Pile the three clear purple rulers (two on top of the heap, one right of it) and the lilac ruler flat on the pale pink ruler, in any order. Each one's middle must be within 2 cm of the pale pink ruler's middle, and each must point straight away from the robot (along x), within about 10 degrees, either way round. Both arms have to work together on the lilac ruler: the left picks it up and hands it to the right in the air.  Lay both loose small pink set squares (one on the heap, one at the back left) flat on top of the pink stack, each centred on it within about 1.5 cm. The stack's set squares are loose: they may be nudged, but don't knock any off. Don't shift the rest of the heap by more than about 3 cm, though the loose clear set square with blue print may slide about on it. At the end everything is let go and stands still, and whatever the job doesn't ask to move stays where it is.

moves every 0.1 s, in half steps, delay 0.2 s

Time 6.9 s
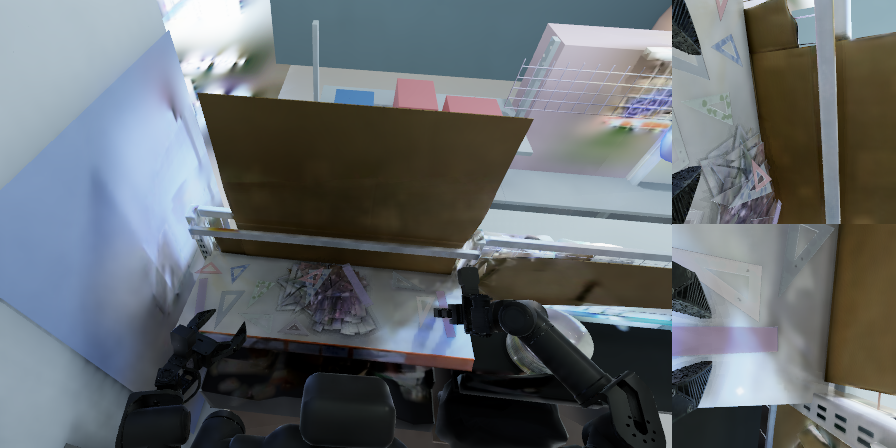C549 R595751383498587549600501503042e633678284 L435730372538527589592499461095e422748244

R407424527504482498500
R389434530504478498500
R375450527502476500500
R375456529502476500500e456490578
R371464527502476500500e448496583
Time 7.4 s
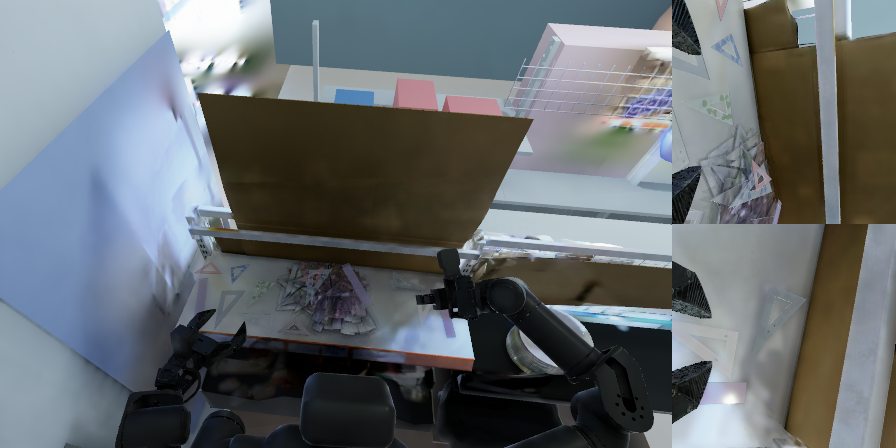C549 R575735387492587548599501516042e628672295 L435730372538527589592499461095e422748244

R367474525500476500500
R373484521500478500500
R377484522500478500500
R393494520500480500500
R409502517502484500500e445508551
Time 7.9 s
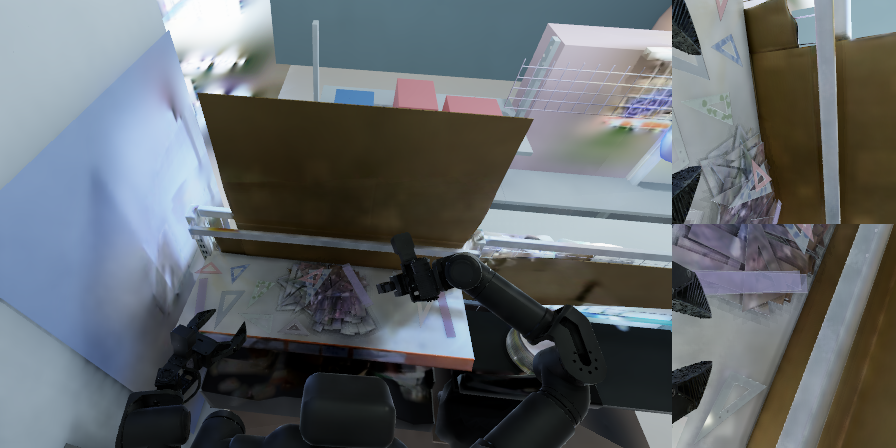C549 R544728393483587546594500535042e616669313 L435730372538527589592499461095e422748244

R437508511500490500500e460516536
R452516505
R476508505
R490502501
hold
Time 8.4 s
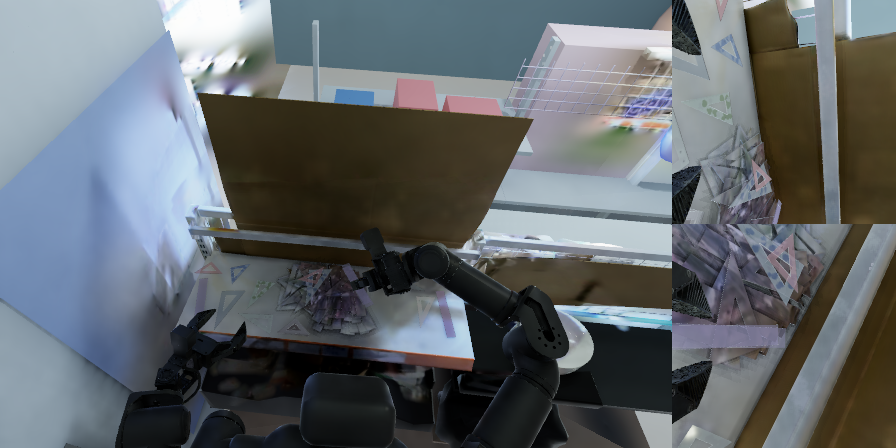C549 R527729396478587544590501544042e605670323 L435730372538527589592499461095e422748244

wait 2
R502518498
R502536496
R504554494500498500500
R504560494
R502550494
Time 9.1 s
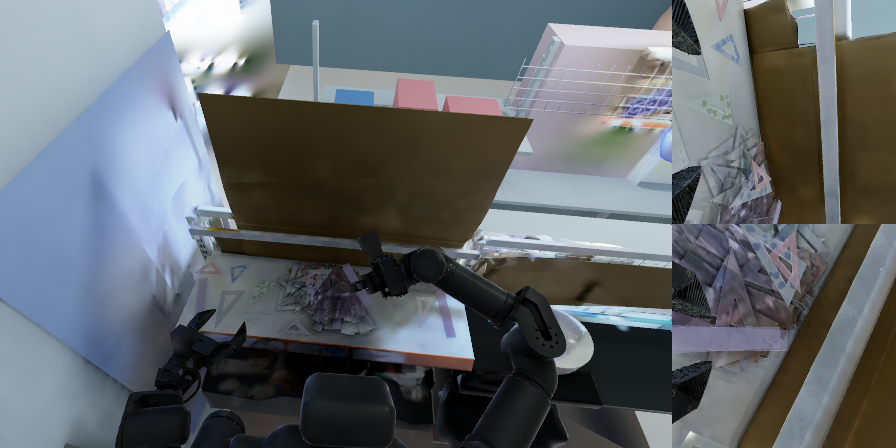C549 R527734397478586545590500544042e605672323 L435730372538527589592499461095e422748244

R500536494
R500520498
R502512498
R500504498500500500477
R500502498500500500477
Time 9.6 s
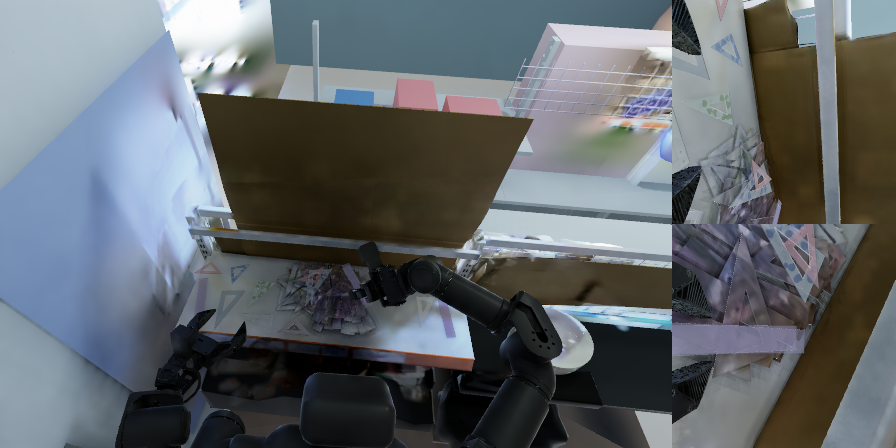C549 R527743396478587545590500544042e606677323 L435730372538527589592499461095e422748244

R502502500500500500482
R504502500498500498492
R504502500498500498492
R502502500500500500492e500508500
R500490500e500504500
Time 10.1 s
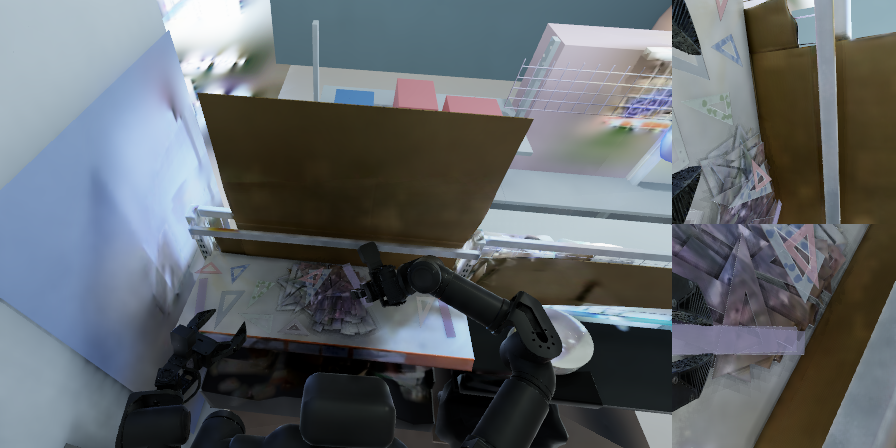C549 R527743396478587545590500544027e606677323 L435730372538527589592499461095e422748244

R500478498
R498456500
R498436506
R496452508
R496476506
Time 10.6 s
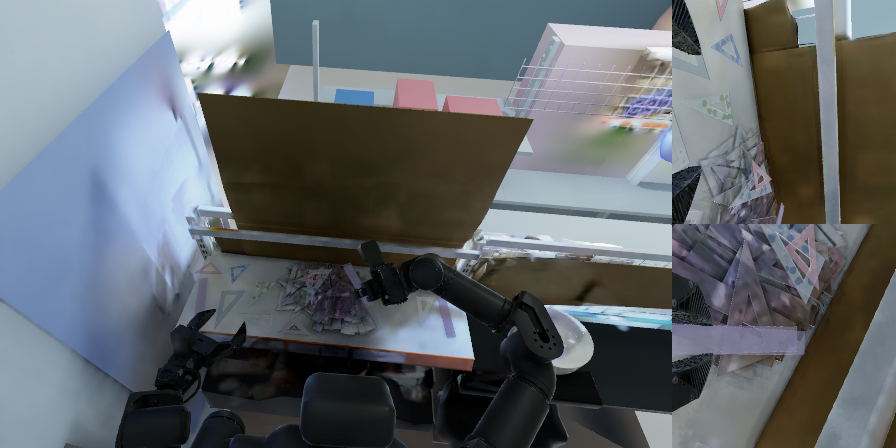C549 R527739395478587544590501544027e606676323 L435730372538527589592499461095e422748244

R496492502
R498494502
R498494502
R498492502
R498494502
R496496500
hold
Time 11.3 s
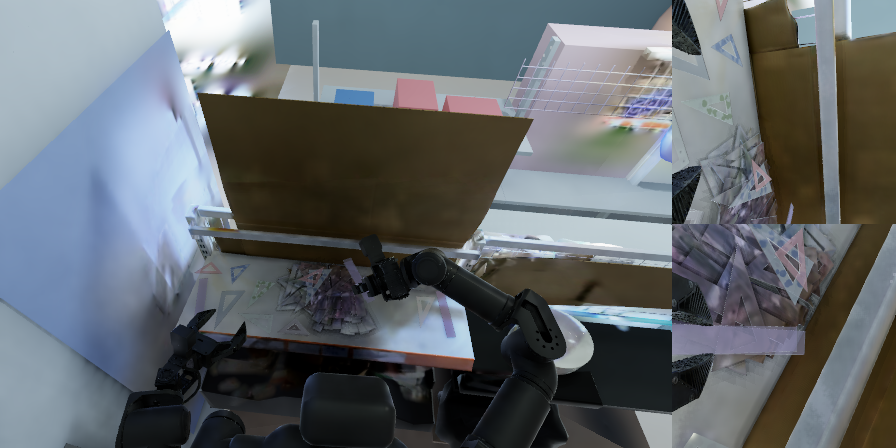C549 R527735396478587545590500544027e606674323 L435730372538527589592499461095e422748244

hold
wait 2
R522496495500502500490
R541492488500504500490
R579492480500512500490
R603494473500518500490
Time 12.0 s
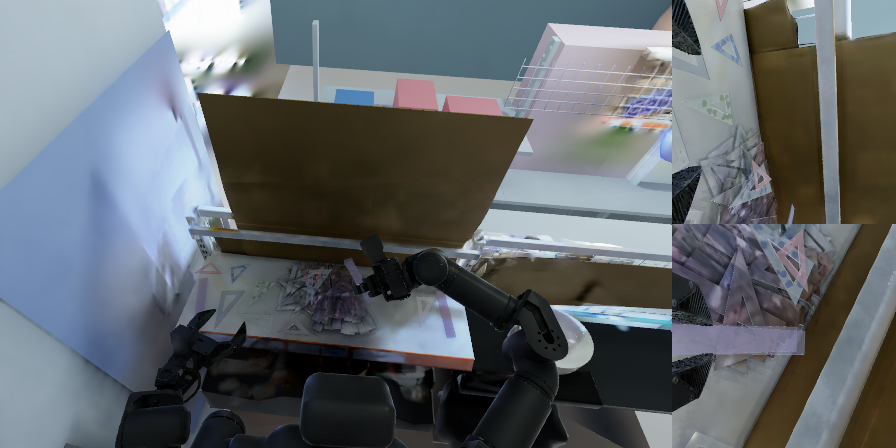C549 R529734395478587545590500544027e608674321 L435730372538527589592499461095e422748244

R622502468500522500490
R628508465500524500490
R632518463500524500490e566530412
R632524461500524500490e557532409
R632534457498526500490
